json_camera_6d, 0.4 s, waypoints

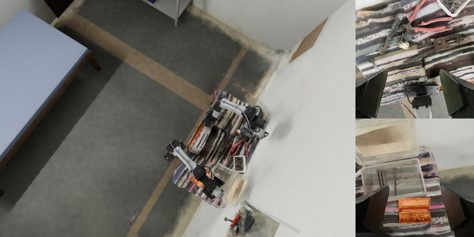R 266 504 1428, 63 65 43, -65 74 -17, 87. L 531 86 1512, 33 56 76, -74 65 -17, 87. Camera 1806, 0 -23 -97
{"right": {"position": [0.266, 0.504, 1.428], "rotation": [0.432, 0.174, -0.885, -0.649, 0.742, -0.170], "gripper": 0.087}, "left": {"position": [0.531, 0.086, 1.512], "rotation": [0.592, 0.509, -0.625, -0.738, 0.655, -0.165], "gripper": 0.087}}

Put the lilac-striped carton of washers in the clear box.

{"right": {"position": [0.380, 0.547, 1.390], "rotation": [0.107, -0.159, -0.981, -0.593, 0.782, -0.191], "gripper": 0.087}, "left": {"position": [0.531, 0.086, 1.512], "rotation": [0.592, 0.509, -0.625, -0.738, 0.655, -0.165], "gripper": 0.087}}
